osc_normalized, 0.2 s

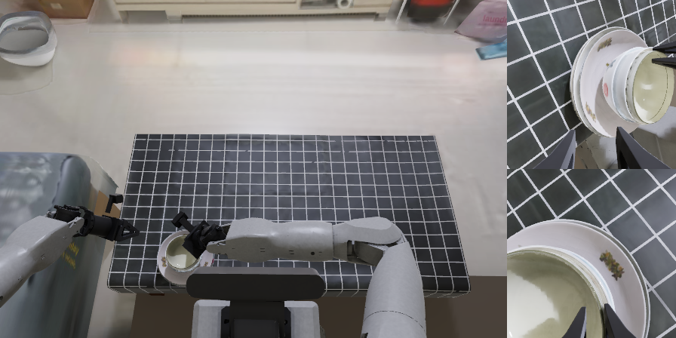R 403 218 119, 23 49 -84, 82 -57 -10, 13. L 409 392 176, 7 -64 -76, -34 -74 59, 28. Camera 61 -8 1307, 45 2 -89, 1 -100 -2

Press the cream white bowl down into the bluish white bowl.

[0.000, 0.005, 0.018, -0.003, 0.001, 0.003, 0.57, 0.000, 0.000, 0.000, 0.000, 0.000, 0.000, 0.34]
